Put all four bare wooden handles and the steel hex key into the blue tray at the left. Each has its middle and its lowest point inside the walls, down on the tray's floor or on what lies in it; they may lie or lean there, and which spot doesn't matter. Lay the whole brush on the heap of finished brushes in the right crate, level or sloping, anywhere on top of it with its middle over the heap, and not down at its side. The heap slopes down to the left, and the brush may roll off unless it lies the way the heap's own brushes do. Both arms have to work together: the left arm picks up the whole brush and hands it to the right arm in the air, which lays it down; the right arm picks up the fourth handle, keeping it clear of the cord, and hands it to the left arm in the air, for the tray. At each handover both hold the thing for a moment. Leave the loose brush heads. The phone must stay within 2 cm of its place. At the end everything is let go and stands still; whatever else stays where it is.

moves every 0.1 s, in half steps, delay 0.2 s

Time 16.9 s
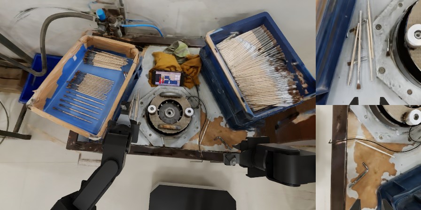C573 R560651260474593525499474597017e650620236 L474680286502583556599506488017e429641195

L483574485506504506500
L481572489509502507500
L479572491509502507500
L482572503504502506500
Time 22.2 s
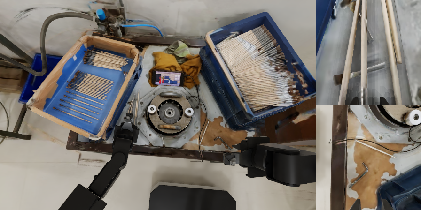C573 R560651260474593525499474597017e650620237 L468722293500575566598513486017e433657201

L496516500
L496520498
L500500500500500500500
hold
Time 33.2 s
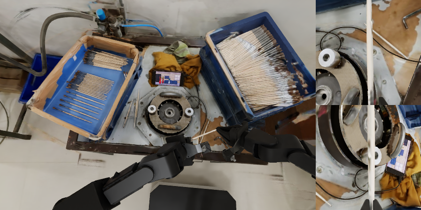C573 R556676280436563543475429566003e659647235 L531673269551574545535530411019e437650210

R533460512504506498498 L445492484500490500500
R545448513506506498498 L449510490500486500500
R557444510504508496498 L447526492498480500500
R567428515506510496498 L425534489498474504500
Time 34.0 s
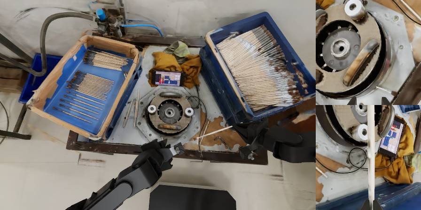C573 R567664281442568545474432568003e666636230 L510675267540573556554530421019e428644192

R551444516506510498498 L447522492498484504500
R550452523506510498498 L458524495498486504500
R558456524504508496498 L452530499498480502500
R574440531506512496498e526470474 L432538497496474502500
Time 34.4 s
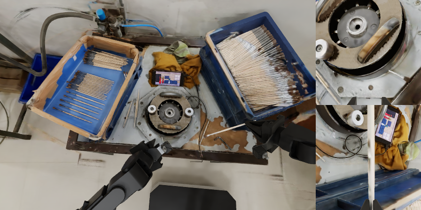C573 R575656282446569548473432568003e669630227 L500677268532572562564532430019e426642185

R558452526504512498498 L453530493496486504500
R551468535502510500498 L458532501496486504500
R555476544504508496498 L451538513498478502500
R570468561506514496498 L435550515496472502500
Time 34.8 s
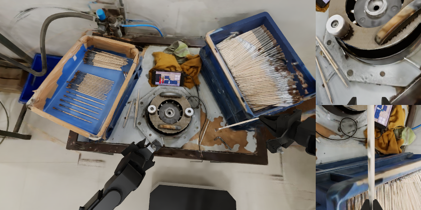C573 R584650286450571550473432568003e671627225 L491681269524572565572532439019e425640182

R568472561504514498498 L431554521496472502500
R567480565504514496498 L436554527496472504500
R563488566504512496498 L440556530494472504500
R541484543504510500498 L467542518496484500500
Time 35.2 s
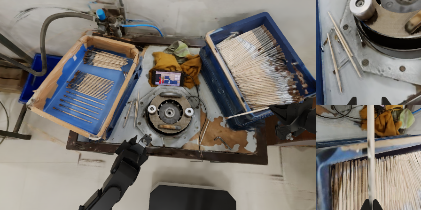C573 R595648297457572554473432569003e671625225 L479688273510572569582533454019e425641182

R531484540502508502498 L480546523496486498500e505534520
R531488546502504498498 L470554530496480500500e508542528
R547488563504510496498 L463558543498474500500
R531482540504508500498 L476538528498484500500
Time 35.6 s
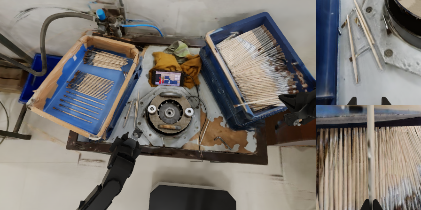C573 R605650308462573557475432569003e670625226 L471697280499572569588533467019e426645185

R531484538502506500498 L482540525498492500500
R535488548502504498498 L480552531496492500500
R549488563504510496498 L477566540496490500500
R533490540502508496498 L486550523496494500500
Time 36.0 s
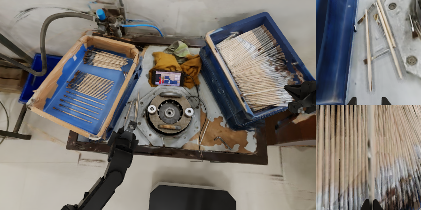C573 R611649317465572559476432569003e667623227 L467702286493571570591534474019e428650190

R526500530502506498498 L487548519
R524504530502504498498 L488548525
R528508530502506496498 L490554529
R524500526502506496498 L492548523
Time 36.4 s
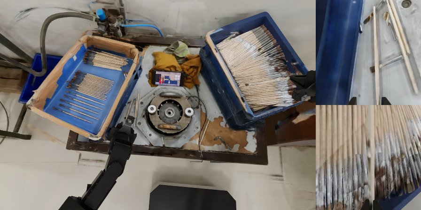C573 R616651323468573560477432570003e664621229 L465708291492572569591534476019e430654193

R513492515 L493532513
R507498510 L494528506
R502502504 L500528502
R502510502 L500532500
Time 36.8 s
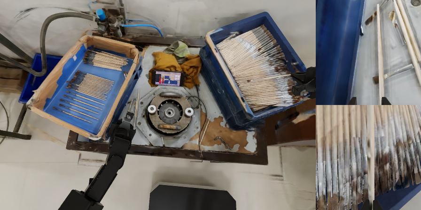C573 R619653326470573561478432570003e662621230 L463712294492572569591534476019e431657196

R502514500 L502532498
R504520500 L500532498
R506524498 L502530498
R506522498 L502532498
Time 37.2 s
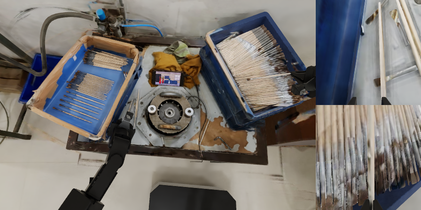C573 R619654327470573562478432570003e662621230 L463714295492572569591534476019e431658197

R504516496 L502528496
R504510496 L502524496
R504504496 L504520496
R506502498 L504518496
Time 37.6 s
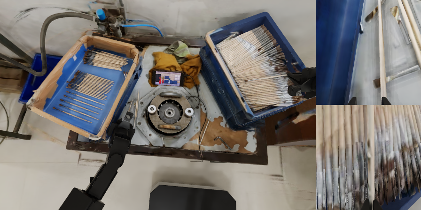C573 R618656327470573561478432570003e662622231 L462716295492572569591534476019e432658197

R504502498 L504518496
R506502498 L504518496
R506502498 L504518496
R506502498 L504518496
R506502498 L504516496
R506502498 L502510498
R506502498
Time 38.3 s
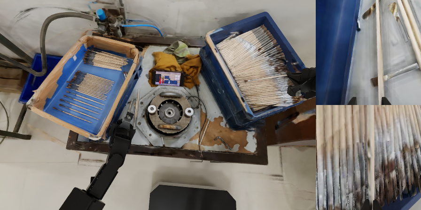C573 R618657327470573561478432570003e662623231 L463718295492573568591533476019e432659197

R506502498
R506502498
R506502498
R506502498
R508502499
R508502499
R510502499
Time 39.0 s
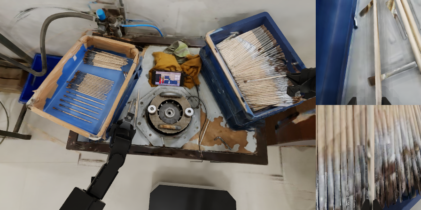C573 R618657327470573562477432570003e662623231 L463718295492573568591533476020e432659198

R508502499
R508502499
R508502499
R508502499
R508502499
R508502499
R508502499
R508502499
R510508499
R514512499
R516516497
R516518497
R514518497
R510518497
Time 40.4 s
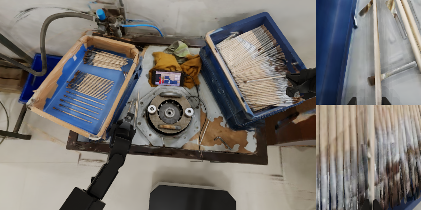C573 R618658327470573562477432569003e662624231 L463718295492573568591533476019e432659198

R510516497
R512514499
R512512499
R512514497
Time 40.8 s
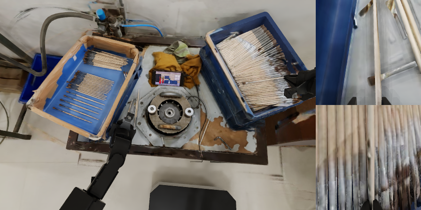C573 R618661327470573562477432569003e663625231 L463718295492573568591533476019e432659198

R512516497
R512520497
R512524497
R500500500500500500498
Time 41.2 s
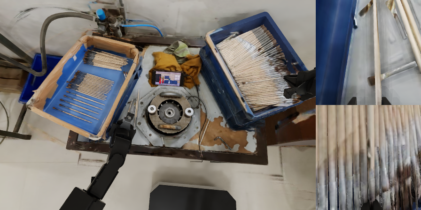C573 R618661327469572562477431568003e663625231 L463718295492573568591533476019e432659198

hold
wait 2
R504500500500500500514
R502500500500500500507
R502500498500500500510
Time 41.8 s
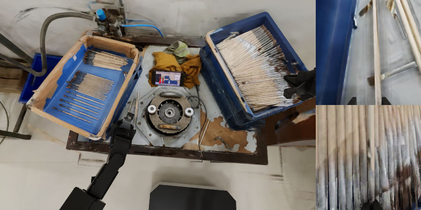C573 R618660327469571563477430568007e664625231 L463718295492573568591533476019e432659198

R502504498498500500505
R502504498
R504504498
R502504496
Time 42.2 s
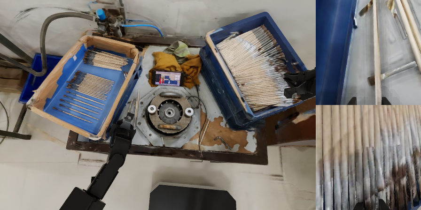C573 R618660328469571563477430568012e664625231 L463718295492573568591533476020e432659198

R502504498
R502504498
R502504498
R502504498
R502504498
R502504498 L504504500500498498500
R504504498 L508508499502496498500
R504504498 L512510499
R504504500 L512512499
R504504500 L506510502
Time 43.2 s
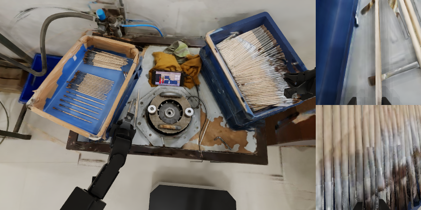C573 R618660327469571563477430568013e664625231 L463720295491573568592533478020e432660198

R502504498 L504512500
R502504498 L500512498
R502504498 L500512498
R502504498 L498510500
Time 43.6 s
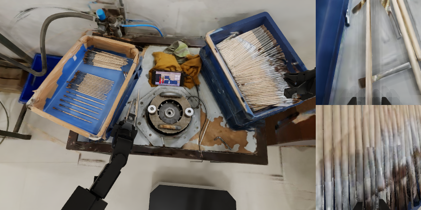C573 R618660327469571563477430568013e664625231 L464722295491572569592533477020e433661198

R502504498 L500500500
R502504500
R502504500
R502504498
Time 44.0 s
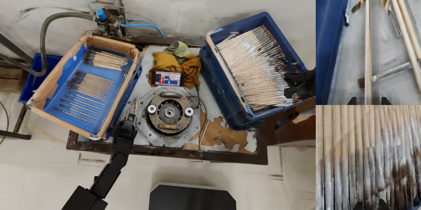C573 R618660327469571563477430568013e663625231 L464722295491572569592533477020e433662198

R502506498 L500504502502500500492
R502504498 L500510502502500500492
R504504498 L500512500500500500492
R504504500 L500512498
R504504500 L498512496498500500491
R502504498 L498510496498500500493
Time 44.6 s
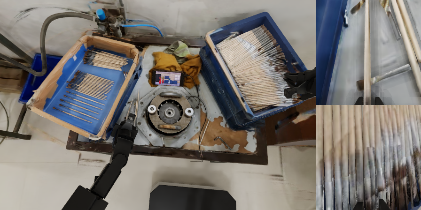C573 R618660327469571563477430568013e663625231 L464722295492571570592533477007e433662199

R502504498 L496510496
R502504498 L498510496
R504504500 L498508496
R504504500 L498508496
R502504498 L498508496
R502504498 L500508496
R502504498 L500508496
R502504500 L500508496
R504504500 L500508496
R502504498 L500508496
R502504498 L500508496
R502504498 L500508496
R504504500 L500508496
R504504500 L500508496
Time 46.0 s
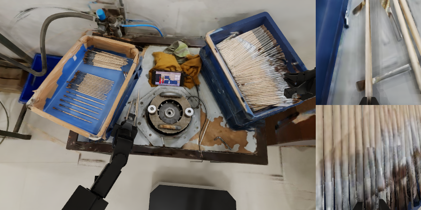C573 R618660327469572563477430568013e664625230 L464722296492571570592533478003e433662199

R502504498 L500506496
R502504498 L500506496
R502504500 L500506496
R504504500 L500506496
R502504498 L500506496
R502504498 L500506496
R502504498 L500506496
R504504500 L500506496
R504504500 L500506496
R502504498 L500506496
R502504498 L500506496
R502504500 L500506496
R504504500 L500506496
R502504498 L500506496
R505492492 L500486496
R509480487 L500464496
R509468483 L507440481
R509458481 L512420469
R507452485 L510410471508502499497
R491420481506500502500 L516392467510502499497
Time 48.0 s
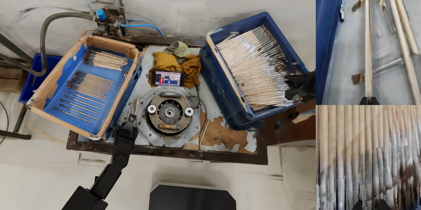C573 R619660324470574560476433571014e664624230 L466719291491574566592532476003e432660197

R478398469506500502500 L527374458508500497497
R481414481508498501500 L532366472510502495497
R490452495508498503500 L532370492512504495497
R500488502 L526386496508500495497
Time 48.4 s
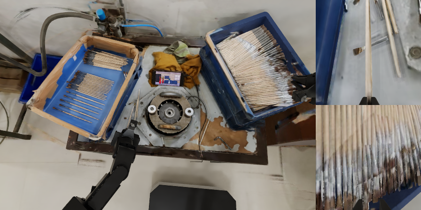C573 R616646320470573562477432569014e665620228 L470703282491576565592531477003e429653192

R500496500 L514412499510500495497
L514410501512500495497
R498496500 L512406495506498498497e498492494
L522384500510500495497e500492500
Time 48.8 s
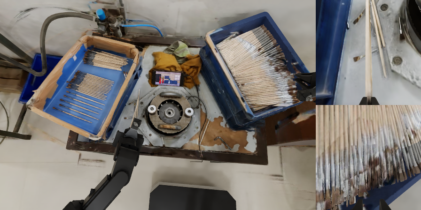C573 R616645320471573562477432569014e665619227 L473693281492578563593528477003e428650191

L520410505514500495497
L521414507510502495497
L516408505504502494497
L513382513509500491497
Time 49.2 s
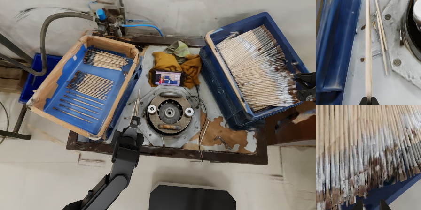C573 R616645320470573562477431569014e665619227 L474683279491579561594527479003e428649192

L505414512512498493497
Re502490496 L477440522508498493497
Re502488496 L452452527501496492497e495472488
R510500497 L427436539505490492497e493468486
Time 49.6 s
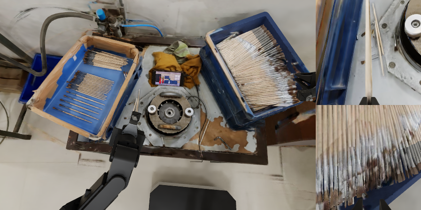C573 R615645320469571563478430568014e666619227 L476672281495579561594523476003e429647193

R508488499 L414444536506490496497
R506486500 L406466531504488496497
R504486500 L404472531504488496497
R504486500 L431470519504490496497
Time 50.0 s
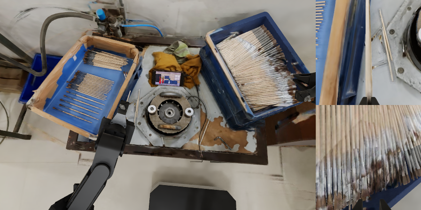C573 R616647320469573562477432569014e666619227 L466667288498580559595519477003e429645193

R504486500 L429464521506490496497
R504486500 L426462525506494496497
R504486500 L408462533506490494497
R504486500 L435462523508490493497
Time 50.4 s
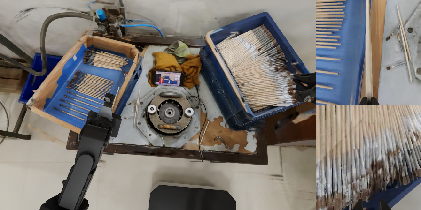C573 R616647320470572562477431569014e666618227 L452668293498582557596517479003e429644193

R504488500 L441466522508492493497
R502494500 L442470530506498494497
L422468538505492490497e508484522
L446468528505490492497e505482514
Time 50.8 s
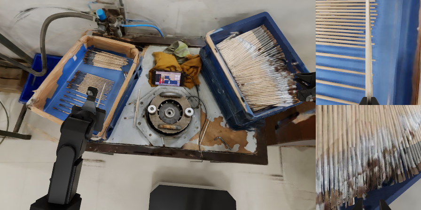C573 R616645320470572562477431569014e666618227 L443668297498583556597516480003e429643194

L452492523504492496497
L458516529
L448528536502496496497
L460534527502494498497
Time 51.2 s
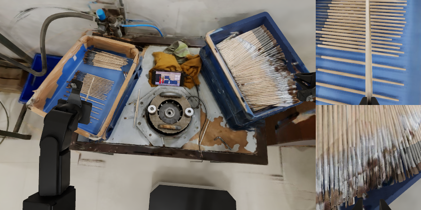C573 R616645320470572562477431569014e666618227 L434670302500583557598512482003e430643197

L475536520504494498497
L489534511
L493530509
L497516510
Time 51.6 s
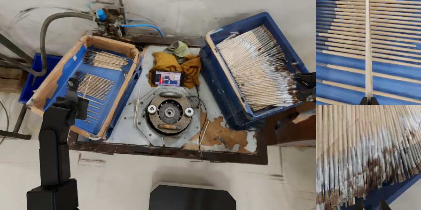C573 R616645320470572562477431569014e666618227 L428679306500583556598511484003e432645201

L497500508
L498498506
L498498504
L498502504
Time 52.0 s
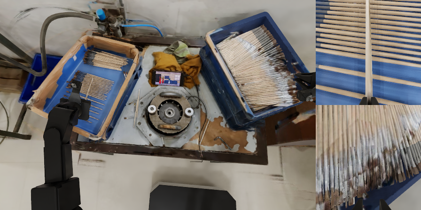C573 R616645320470572562477431569014e666618227 L428684307500583556598511484003e432646202

L498498504
L498496506
L498498506
Re500490498 L498498504
